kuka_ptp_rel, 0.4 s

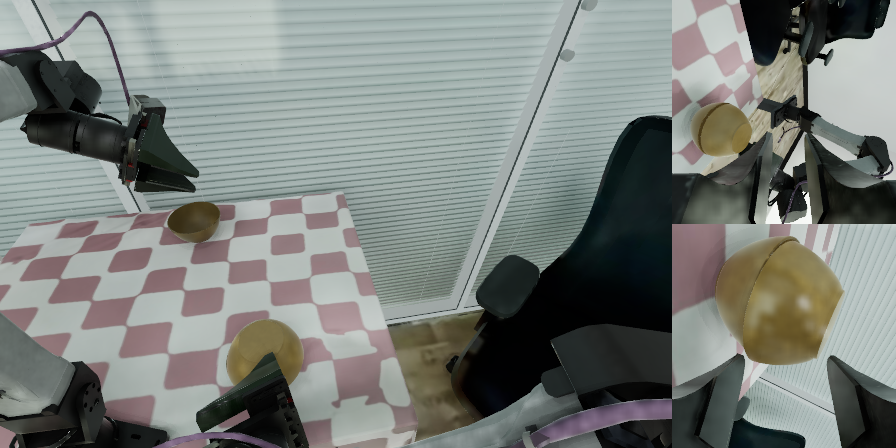R joints 99 101 48 6 53 -51, 98 65 93, 73 52 -44, 34 29 90, 68. L joints 17 90 86 -73 62 -8, 300 242 279, 36 -81 -45, 6 -46 88, 26. Camera -81 -54 563, 74 13 -66, 17 -99 0

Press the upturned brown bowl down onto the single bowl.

R: PTP_REL {A1 -0.70, A2 0.49, A3 0.72, A4 0.24, A5 -0.28, A6 -0.60}
R: GRIP(67.6)
L: GRIP(26.3)
